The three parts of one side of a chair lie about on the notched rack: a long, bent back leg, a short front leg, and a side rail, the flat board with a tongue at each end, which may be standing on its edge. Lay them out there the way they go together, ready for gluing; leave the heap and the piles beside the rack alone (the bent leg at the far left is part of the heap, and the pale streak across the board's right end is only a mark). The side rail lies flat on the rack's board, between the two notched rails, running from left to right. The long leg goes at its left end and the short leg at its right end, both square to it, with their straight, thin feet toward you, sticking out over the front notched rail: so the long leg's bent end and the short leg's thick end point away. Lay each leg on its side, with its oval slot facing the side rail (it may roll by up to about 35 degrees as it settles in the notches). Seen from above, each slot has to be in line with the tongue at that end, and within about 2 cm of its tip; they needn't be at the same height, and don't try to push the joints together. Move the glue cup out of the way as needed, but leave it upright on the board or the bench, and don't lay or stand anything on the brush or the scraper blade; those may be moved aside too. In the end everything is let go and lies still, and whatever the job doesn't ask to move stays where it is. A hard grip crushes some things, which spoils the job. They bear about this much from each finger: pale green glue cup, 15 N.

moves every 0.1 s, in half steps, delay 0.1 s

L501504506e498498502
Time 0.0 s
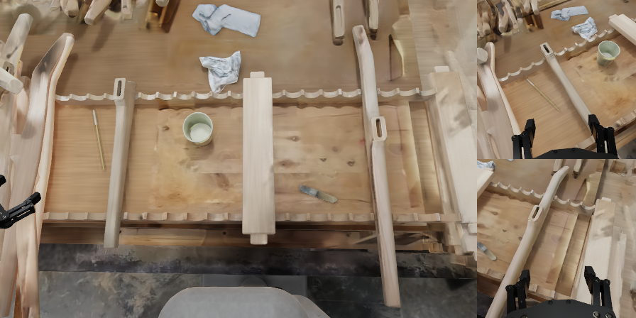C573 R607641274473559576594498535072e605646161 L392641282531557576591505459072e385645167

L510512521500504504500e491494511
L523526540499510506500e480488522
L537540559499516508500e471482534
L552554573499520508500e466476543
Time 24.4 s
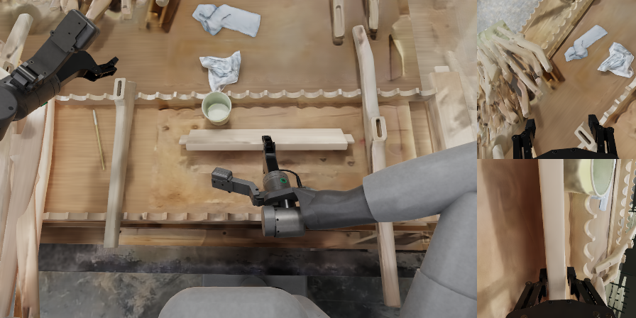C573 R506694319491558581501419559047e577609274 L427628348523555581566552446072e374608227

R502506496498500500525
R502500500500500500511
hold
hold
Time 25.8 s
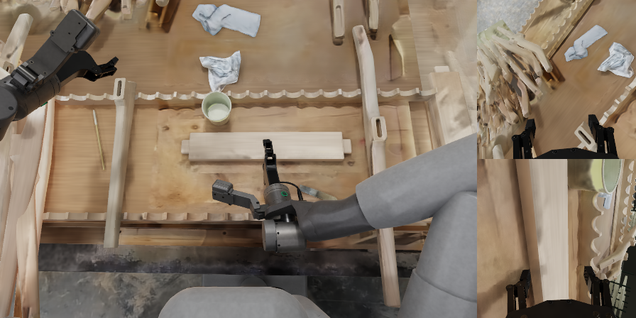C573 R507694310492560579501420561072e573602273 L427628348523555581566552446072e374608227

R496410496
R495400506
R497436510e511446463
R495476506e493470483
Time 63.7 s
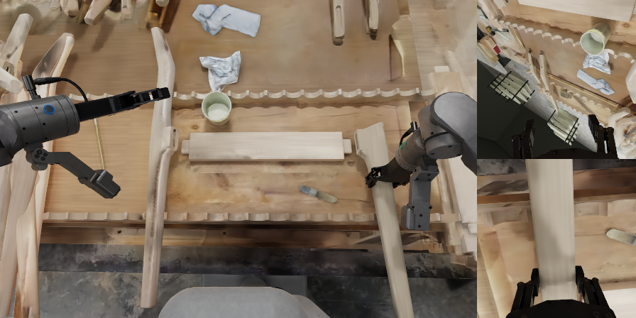C573 R575690288498599486400498504046e616602235 L458624317559563551422561516072e372613225

R504502496
R504502498
R504504498
R504504498
R502502498
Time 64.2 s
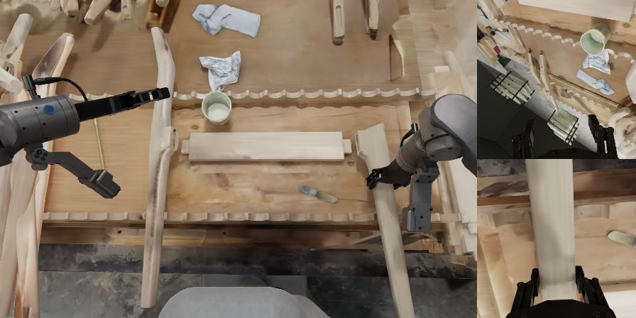C573 R575690288498599487400499504046e616602235 L458624317559563551422561516072e372613225

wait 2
R502518502e499506510
R501548508496500500490e496516526
R497556508e493518532
R498532502e496510518
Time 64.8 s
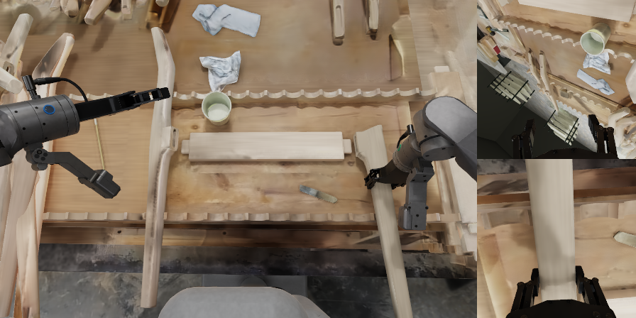C573 R575697289499599485400499504046e615603237 L458624317559563551422561516072e372613225

R498508500
hold
hold
hold
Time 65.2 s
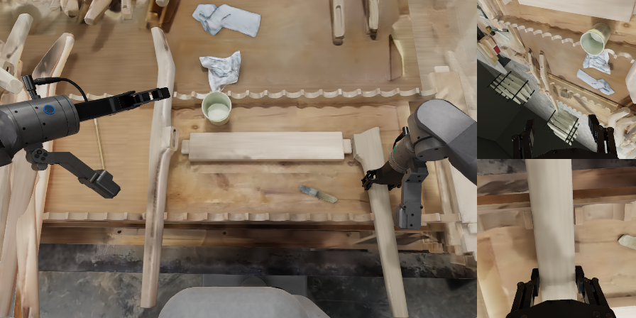C573 R575698289499599484400499504046e615604238 L458624317559563551422561516072e372613225

R500498502500500500518
R500500502500500500518
R500500500500500500515
hold
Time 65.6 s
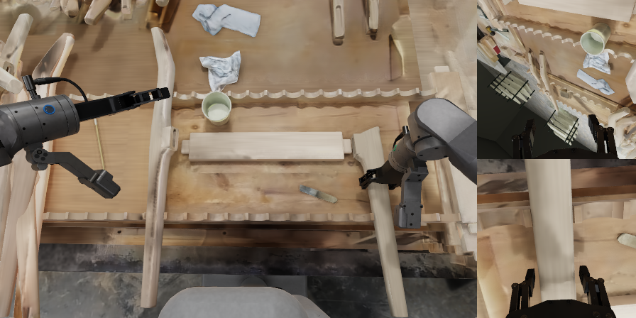C573 R575698290499599485400499504062e615604238 L458624317559563551422561516072e372613225

hold
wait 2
R500476502
R501450506
R503436516502500498509
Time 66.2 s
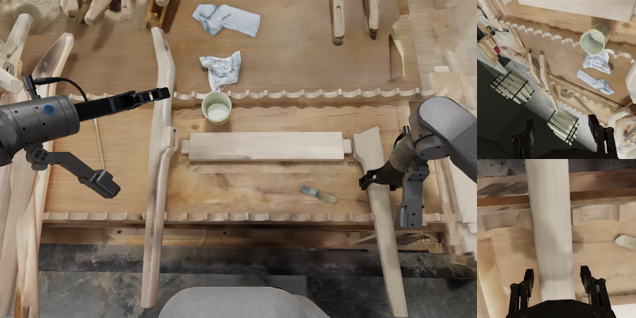C573 R575694289498599483400499504063e614602238 L458624317559563551422561516072e372613225

R504438518502500498509e495482492
R503422512502500498506e493474485
R499406508
R503438510
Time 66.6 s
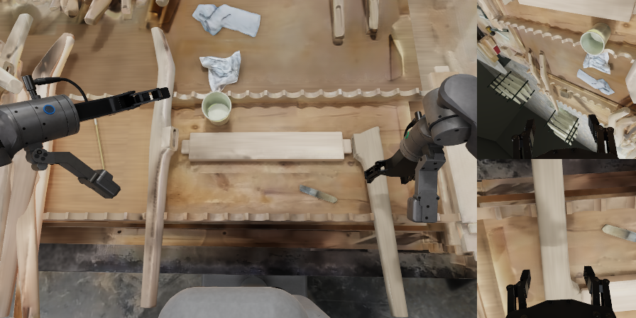C573 R574678290498598482400499504071e613598236 L458624317559563551422561516072e372613225

R505480508
hold
hold
hold
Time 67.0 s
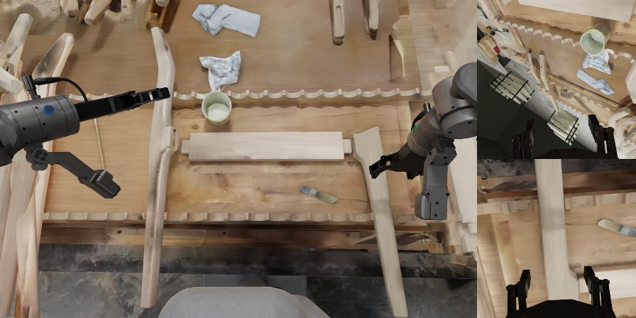C573 R575676291499599484400499504071e612595235 L458624317559563551422561516072e372613225

hold
hold
hold
hold
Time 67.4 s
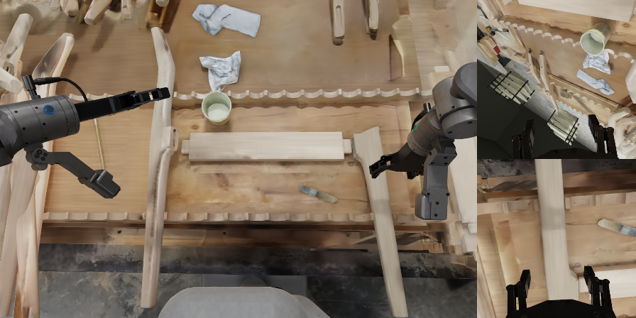C573 R575676291499599484400500504071e612594235 L458624317559563551422561516072e372613225

hold
hold
hold
hold
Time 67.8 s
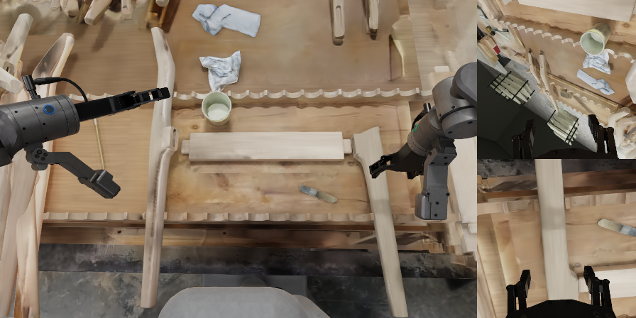C573 R575676291499599484400500504071e612594235 L458624317559563551422561516072e372613225

hold
hold
hold
hold
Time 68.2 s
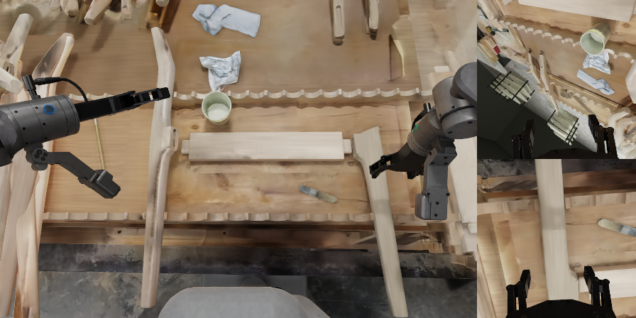C573 R575676291499599484400500504071e612594235 L458624317559563551422561516072e372613225

done
